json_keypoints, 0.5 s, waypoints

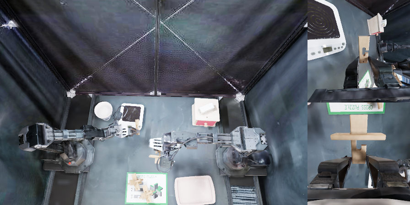R 17 -20 197, -3 27 -96, 4 96 27, 28. L 124 107 126, 28 -79 -55, -19 -61 77, 28. Camera -222 7 1257, 43 0 -90, 2 -100 1
{"right": {"points": [20.3, -52.4, 312.1, 16.3, -42.4, 190.2, 18.2, 3.4, 203.2]}, "left": {"points": [90.6, 201.7, 191.7, 119.8, 92.7, 144.3, 129.1, 121.9, 107.1]}}

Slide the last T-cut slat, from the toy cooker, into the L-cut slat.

{"right": {"points": [20.3, -52.2, 312.1, 16.7, -29.1, 194.0, 17.6, -9.9, 199.4]}, "left": {"points": [29.7, 205.6, 161.1, 35.1, 89.8, 128.4, 49.7, 95.7, 116.1]}}
